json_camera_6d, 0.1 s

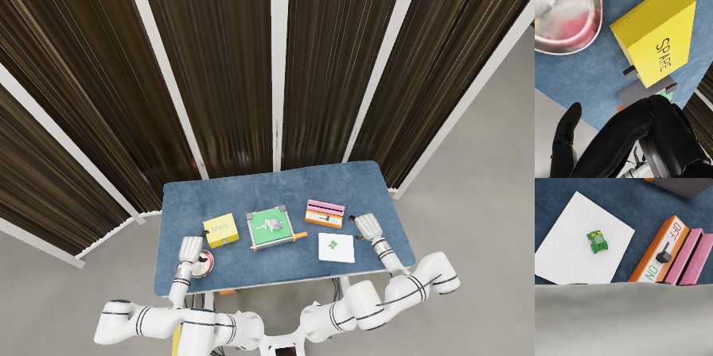R 381 222 1240, -49 33 81, -33 -93 18, 67, tips -23 85 123, -35 140 137, -30 86 77, -42 85 60, -61 80 54. L -257 290 1188, 55 15 82, 5 -99 15, 98, tips 17 70 135, 32 156 142, 31 83 84, 45 84 68, 61 80 57. Camera 1296, -3 -55 -83
{"right": {"position": [0.381, 0.222, 1.240], "rotation": [-0.806, 0.183, -0.563, -0.334, -0.926, 0.176], "gripper": 0.067, "thumb": [-0.023, 0.085, 0.123], "index": [-0.035, 0.140, 0.137], "middle": [-0.030, 0.086, 0.077], "ring": [-0.042, 0.085, 0.060], "little": [-0.061, 0.080, 0.054]}, "left": {"position": [-0.257, 0.290, 1.188], "rotation": [-0.836, 0.042, 0.547, 0.050, -0.987, 0.152], "gripper": 0.098, "thumb": [0.017, 0.070, 0.135], "index": [0.032, 0.156, 0.142], "middle": [0.031, 0.083, 0.084], "ring": [0.045, 0.084, 0.068], "little": [0.061, 0.080, 0.057]}}

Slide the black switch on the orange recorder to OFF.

{"right": {"position": [0.368, 0.215, 1.252], "rotation": [-0.790, 0.271, -0.550, -0.432, -0.883, 0.186], "gripper": 0.060, "thumb": [-0.022, 0.087, 0.122], "index": [-0.035, 0.137, 0.137], "middle": [-0.030, 0.086, 0.077], "ring": [-0.042, 0.086, 0.060], "little": [-0.061, 0.080, 0.054]}, "left": {"position": [-0.226, 0.278, 1.196], "rotation": [-0.825, 0.028, 0.564, 0.098, -0.976, 0.192], "gripper": 0.095, "thumb": [0.017, 0.070, 0.135], "index": [0.032, 0.156, 0.142], "middle": [0.031, 0.083, 0.084], "ring": [0.045, 0.084, 0.068], "little": [0.061, 0.081, 0.057]}}
